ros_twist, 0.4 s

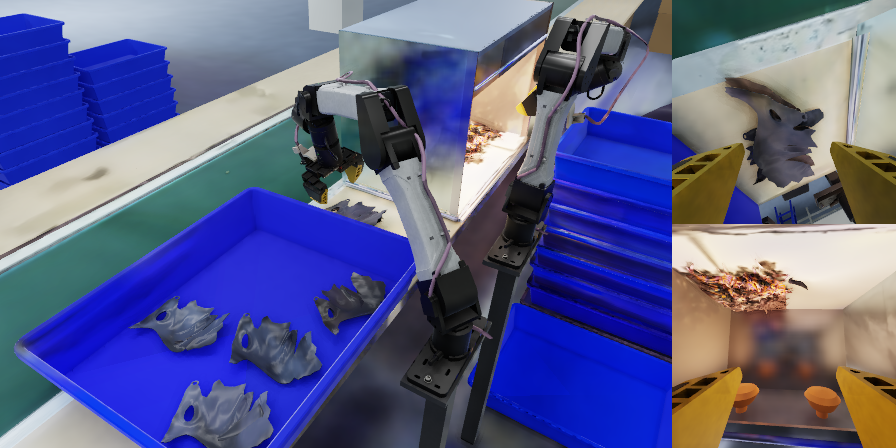R 103 -469 230, 83 -2 -55, 0 100 -4, 94. L 396 -58 86, -7 -23 -97, -24 -94 24, 85. Camera -174 795 686, 46 -68 -56, -83 -56 -1

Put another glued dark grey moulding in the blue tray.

right_twist: {linear: {x: 0.000, y: 0.000, z: 0.000}, angular: {x: 0.00, y: 0.00, z: 0.00}}
right_gripper: {position: 0.094}
left_twist: {linear: {x: 0.004, y: 0.000, z: -0.029}, angular: {x: 0.04, y: 0.06, z: 0.02}}
left_gripper: {position: 0.086}
